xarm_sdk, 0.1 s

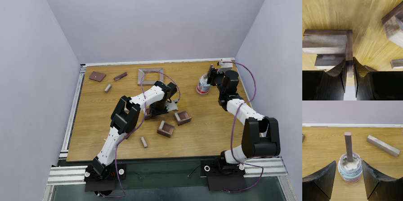R 461 -299 218, 98 4 -18, 4 -100 0, 46. L 309 49 37, -3 11 -99, -98 -18 1, 9. Camera -171 49 970, 53 0 -85, -4 -100 -2
right.set_servo_cartesian([460.8, -298.6, 218.0, -178.7, -79.7, 0.8])
right.set_gripper_position(473)
left.set_servo_cartesian([308.9, 49.2, 37.5, 179.7, 6.4, -79.6])
left.set_gripper_position(93)

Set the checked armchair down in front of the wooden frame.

right.set_servo_cartesian([460.8, -298.6, 218.1, -178.6, -79.8, 0.8])
right.set_gripper_position(474)
left.set_servo_cartesian([306.5, 54.4, 56.4, 179.4, 6.4, -77.8])
left.set_gripper_position(40)
